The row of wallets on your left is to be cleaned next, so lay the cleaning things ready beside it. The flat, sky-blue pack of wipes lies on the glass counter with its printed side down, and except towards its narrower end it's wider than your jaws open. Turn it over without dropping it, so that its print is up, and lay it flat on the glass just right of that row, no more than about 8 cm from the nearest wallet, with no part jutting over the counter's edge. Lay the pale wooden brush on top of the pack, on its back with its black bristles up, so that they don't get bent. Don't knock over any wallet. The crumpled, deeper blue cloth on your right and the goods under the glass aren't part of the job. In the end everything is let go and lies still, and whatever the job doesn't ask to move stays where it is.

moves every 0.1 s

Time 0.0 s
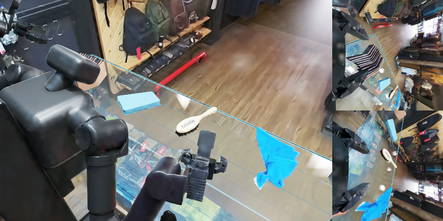C544 R537680381524559577595500470103e461690314 L351648542577558526534497406104e299659461

R501500500e501499499
R503499499498499499500e504496496
R506498497496497498500e509491492
R510496496494496497500e513487489
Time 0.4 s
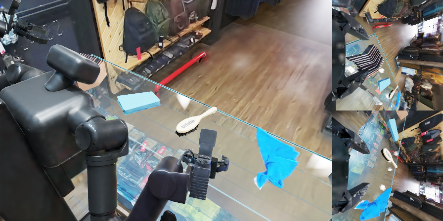C544 R539680381524561576596496473103e464687312 L351648542577558526534497406104e299659461

R513495496492495496500e517482486
R515493497490493494500e521477484
R517491498488492494500e525472484
R519489500487491494500e529467484
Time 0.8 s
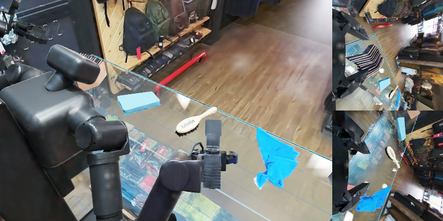C544 R545676380522570568598486484103e473678306 L351648542577558526534497406104e299659461

R521487503486489493500e532462486
R522487507486487492500e534459490
R522486513485486492500e537455495
R521485519484485493500e541452501
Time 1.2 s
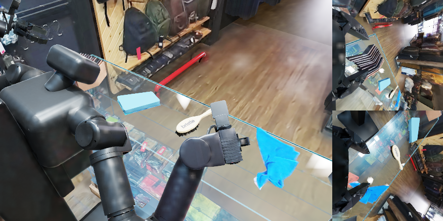C544 R554670384518580557596473506103e487661303 L351648542577558526534497406104e299659461

R519485526484483493500e543450508
R516487533484481493500e542450515
R514489541484480493500e542450523
R509492548485479493500e541452531
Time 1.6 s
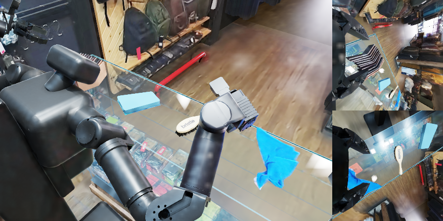C544 R560665399514589543587468538103e504641310 L351648542577558526534497406104e299659461

R504496554485478494500e539455539
R497501560486477495500e537459548
R490506565486476496500e534465555
R483511568487476497500e529470560
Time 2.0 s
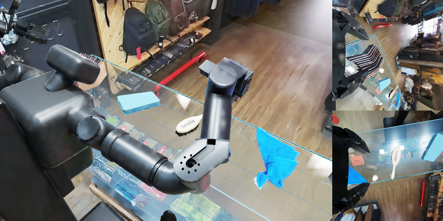C544 R558665423509595529566473570103e518626330 L351648542577558526534497406104e299659461

R475516569488475498500e524476565
R467521569489475499500e519483567
R460525568490476500500e513489570
R453528565491476501500e508494570
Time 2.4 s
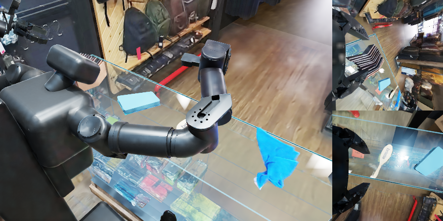C544 R544673451503599517537484591103e525619356 L351648542577558526534497406104e299659461

R447531561492476502500e502500568
R443532556493477503500e497504566
R439532550493478504500e492508563
R438531543494479504500e489511558
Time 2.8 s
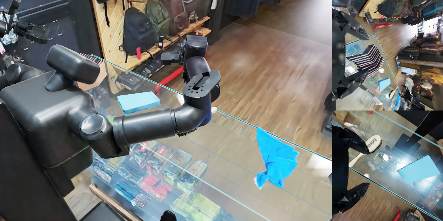C544 R521685473495600507506494600103e523620382 L351648542577558526534497406104e299659461

R437530536495480504500e486513552
R439527530496483505500e484513546
R443524525497485505500e483513540
R449521520497486504500e484512534
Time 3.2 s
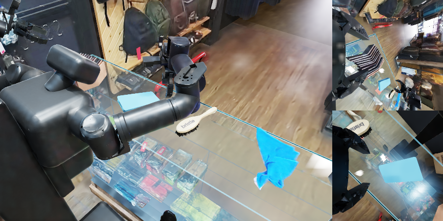C544 R497695484489599499482499598103e517625399 L351648542577558526534497406104e299659461

R455517515497488504500e485511528
R463513511498491503500e487509521
R474509507499494502500e491507514
R485505503500497502500e495504507
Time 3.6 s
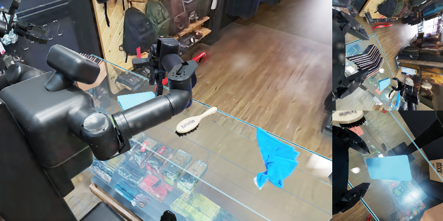C544 R484699488485599496471500596103e513628407 L351648542577558526534497406104e299659461

R494502501e498502503
R499501500
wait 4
R501511500e499505502
R501531499500499500500e499514502
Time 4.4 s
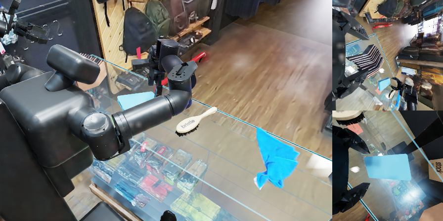C544 R484702489484599497470499595103e513630408 L351648542577558526534497406104e299659461

R501538497e499517502
R499523496e499510502
R499506498
hold
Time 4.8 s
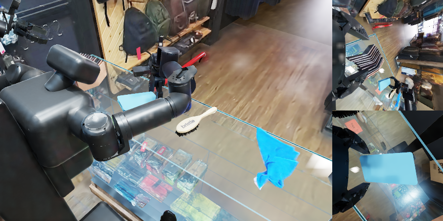C544 R484710488484599496470500595103e513633408 L351648542577558526534497406104e299659461

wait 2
R491501498e500499501
R474503492e500498500
R469503489e501498499
R482501493e500499500
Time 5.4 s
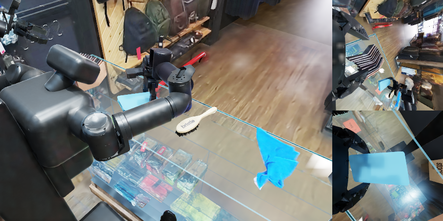C544 R475711485484599496469500595103e513633408 L351648542577558526534497406104e299659461

R497500498
hold
hold
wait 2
R500500500500500500460
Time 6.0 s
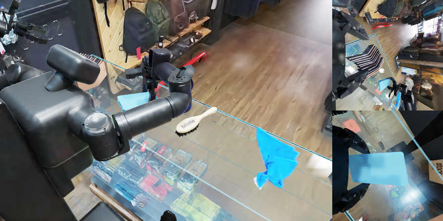C544 R475711485484599495469500595101e513633408 L351648542577558526534497406104e299659461

R500500500500500500460
R500500500500500500460
R500500500500500500460
R500500500500500500460
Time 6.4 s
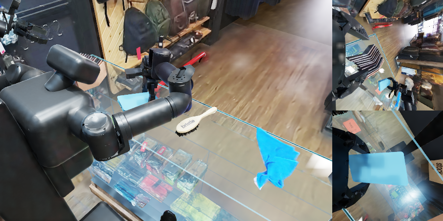C544 R475711485484599496469499595098e513632408 L351648542577558526534497406104e299659461

R500500500500500500460
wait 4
R500489500e500496500
R500469500e501489498
R500461502e501487497
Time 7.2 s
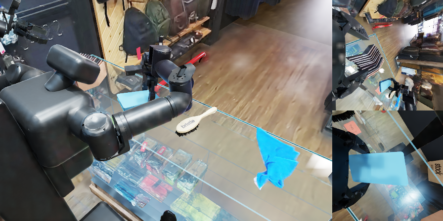C544 R475705484485599495469500595098e513631407 L351648542577558526534497406104e299659461

R500475504e501491498
R499492502
hold
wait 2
R484499499501499507490e502505497
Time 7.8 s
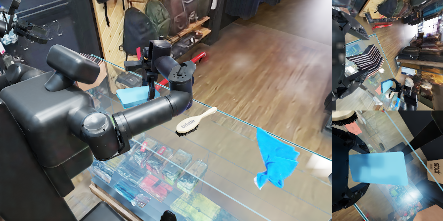C544 R474700485483598496469499595098e514631406 L351648542577558526534497406104e299659461

R448494498505497525490e507521490
R415477496510497544490e512538481
R412453496512500553490e513547474
R433438497511503550490e510544473
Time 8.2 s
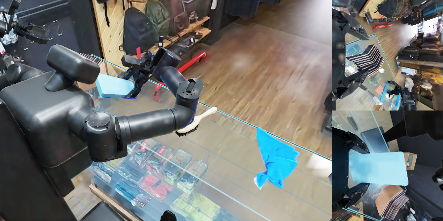C544 R443686484430571507478469592098e517642400 L351648542577558526534497406104e299659461

R465451499508504534490e506530479
R489478499504502514490e502514490
R498495499501501503490
hold
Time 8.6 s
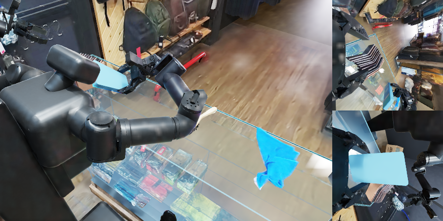C544 R438678484417555513488461591098e519648395 L351648542577558526534497406104e299659461

hold
hold
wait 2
R495494500501501505490e500505498
R487479501504504518490e500519489
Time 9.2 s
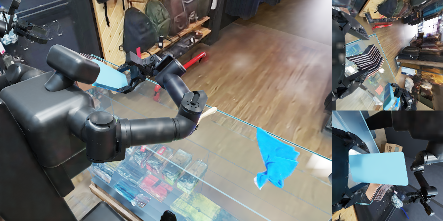C544 R436675485414548515492458590098e519651393 L351648542577558526534497406104e299659461

R484460502507509534490e500534478
R496447503507514543490e498544468
R515445504506518544490e495544464
R529453504504518539490e494536466
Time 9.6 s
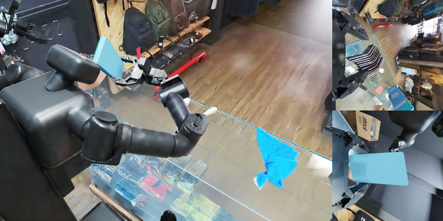C544 R437652487408492538537457582098e518664383 L351648542577558526534497406104e299659461

R526473501501512525490e495523477
R512491499500505510490e497510490
R502497499
hold
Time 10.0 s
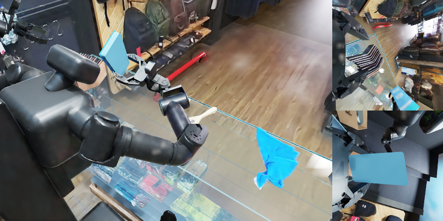C544 R442648487413479545549463579098e517669378 L351648542577558526534497406104e299659462

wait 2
L507501501501502501500e501500502
L526504502504507503500e503500508
L554507500508515505500e506499516
L579508494511522506500e509498522
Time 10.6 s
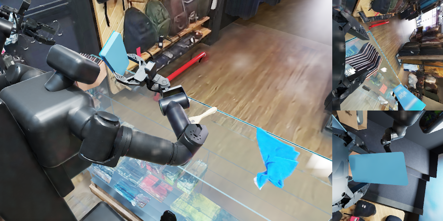C544 R442648487413478544549463579098e517669378 L366650542578559520521506402104e301659466

L598508484514527505500e511496527
L610507468516530502500e513495529
L612507449515531499500e514493529
L606505432512531496500e514491528
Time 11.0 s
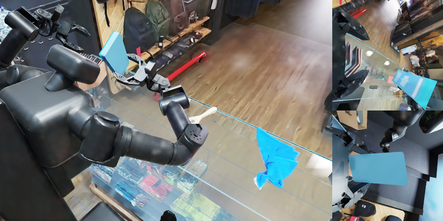C544 R442648487413478544549463579098e517669378 L409652527582557500481527406104e305657476

L593504421509529495500e514488527
L574503418505526494500e513488523
L554502423502521494500e510489518
L536501439500515495500e507491512
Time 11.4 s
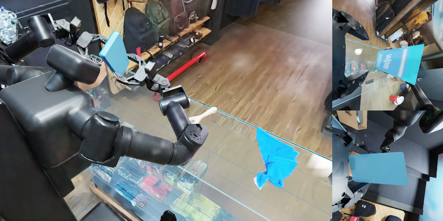C544 R442648487413478544549463579098e517669378 L437653497583550476455536418104e310653484

L519501462500509497500e504494507
L507501485500504499500e502498503
L501501496
hold
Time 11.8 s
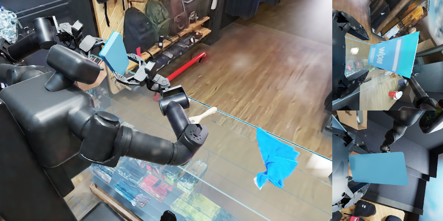C544 R442648487413478544549463579098e517669378 L440653491583549471451537421104e311651486

hold
hold
L508504497e502492505
L525513491501501500500e507476515
L534524486501501502500e512463521
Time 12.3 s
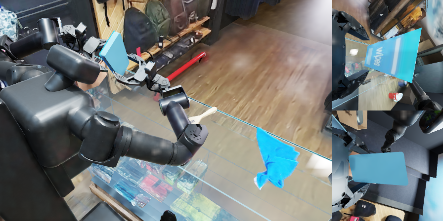C544 R442648487413478544549463579098e517669378 L447655489584548472452538421104e312647489

L526525488500500504500e512467518
L511515494499500503500e507483509
L503504499
hold
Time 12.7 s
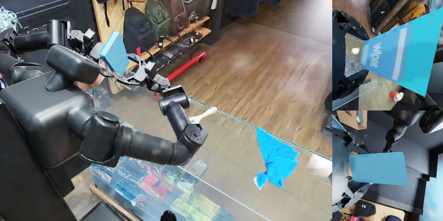C544 R442648487413478544549463579098e517669378 L452660486582550472451537421104e315640493

hold
hold
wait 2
L500500500500500500460
L500499500500500500460
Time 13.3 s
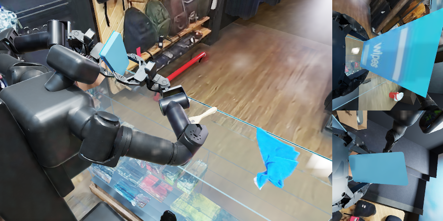C544 R442648487413478545550463579098e517669378 L452660487582550472451536421094e315639493

L500499500500500500460
L500500500500500500460
R498499499 L500500499500500500460
R498499499 L500500499500501500460
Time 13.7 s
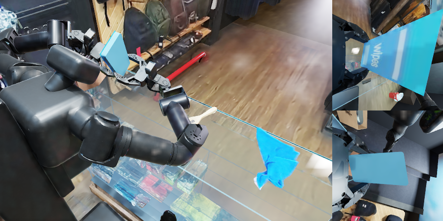C544 R443648487413478545550463579098e517669377 L452660487582550472451536421085e315639493

R498498499 L500500499500501500460
R498499499
R498499499
R498499499
R498499499
R498499499
R498499499
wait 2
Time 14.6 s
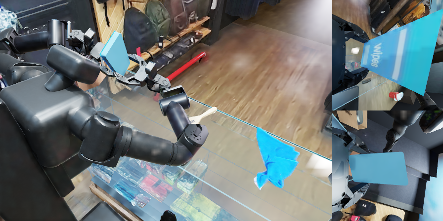C544 R443648487413478545550463578098e517669378 L452660487582550472451536421085e315639493

R499499499500499500514
R499499499500499500506
R499499499500499500505
R502502501
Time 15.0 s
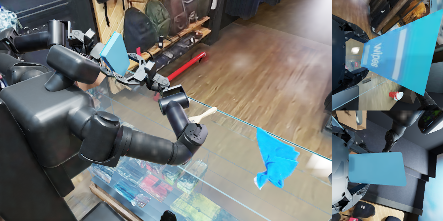C544 R442647487413478543549463579102e517669378 L452661487582550471450536421085e315639493

R503504501
R503504502
R503504502
R503504502
R503504501
R503504501
R503504502
R504504502
R504504502
R504504502
R504504502
R513506497e502500493
R529508486500500500500e504498482
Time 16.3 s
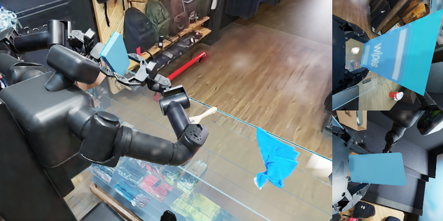C544 R444647485412478543548463579103e517669377 L452660487582550471450536421085e315639493

R533508483e505498480
R520507492e502499488
R506503498
hold
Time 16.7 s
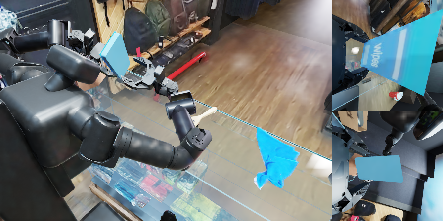C544 R451649482413477543549463579103e518669372 L452660487582550471450536421085e315639493

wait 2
L498505502501500502490e501498501
L495519506504500508490e504489504
L489538512507501517490e509477509
L481554519510502525490e516466513
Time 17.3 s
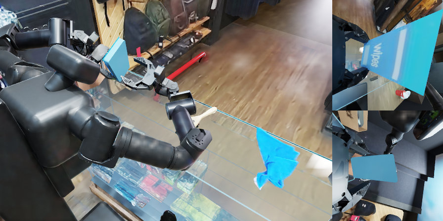C544 R451649482413478543549463579103e518669372 L449670491573564476445534424085e318633495

L472563525512503531490e524459516
L465560533515503534490e533453517
L462552539518503536490e542451517
L460545541519503537490e552453516
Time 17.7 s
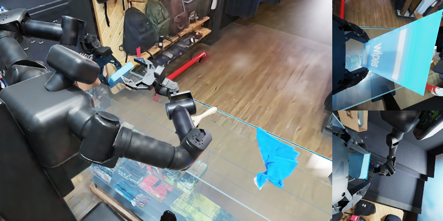C544 R451649482413478543549463579103e518669372 L434693506533594493429520432085e331616501

L464533541519503536490e560458514
L472520539519503533490e565464510
L483510534519504529490e567472506
L492504528518505524490e565480503
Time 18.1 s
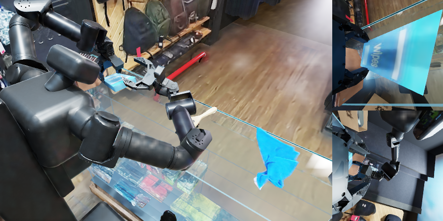C544 R451649482413478543549463579103e518669372 L424699522491598519422505438085e355602505

L500500520516504520490e559487499
L504498513513503515490e551492497
L508499507510503511490e539496497
L505500503506502507490e524499498
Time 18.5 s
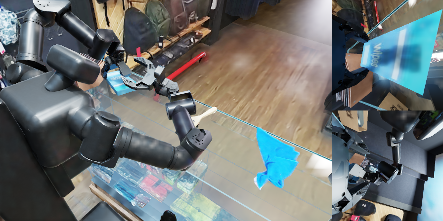C544 R451649482413478543549463579103e518669372 L425698528474589536419500442085e373599504

L502501500502501503490e510500499
hold
hold
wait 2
L500511500e503507503
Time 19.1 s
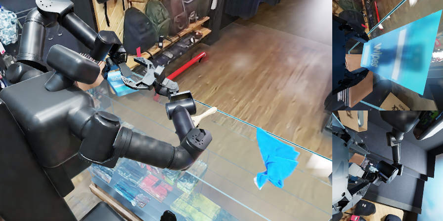C544 R451649482413478543549463579103e518669372 L426698528473589538419500442085e375600505

L500530500e510519508
L499537498e511522509
L497523496e506514505
L499508497
